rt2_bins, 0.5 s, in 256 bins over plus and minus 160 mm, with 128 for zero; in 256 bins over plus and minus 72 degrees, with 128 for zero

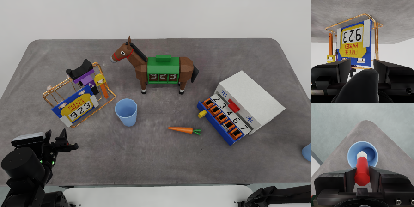R 180 -561 189, -1 -31 -95, -68 70 -22, 22. L 228 328 139, 91 11 -40, -12 99 -1, 43. Camera -5 8 695, 52 -1 -85, -1 -100 0

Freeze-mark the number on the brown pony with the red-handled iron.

0 128 117 94 137 128 127 254 128 128 128 128 128 128 133
